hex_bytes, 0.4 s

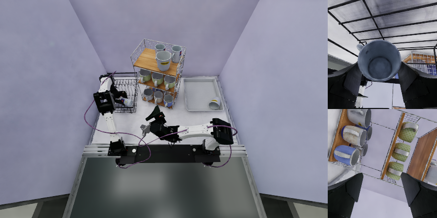R -46 718 392, -38 24 89, -31 -94 12, 81. L -345 872 576, 25 95 -17, 30 10 95, 62. Camera 956, -1 87 50, 100 1 0

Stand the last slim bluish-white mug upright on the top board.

8E578074C8B6A1E6941E67718074FD58E997A12C4E
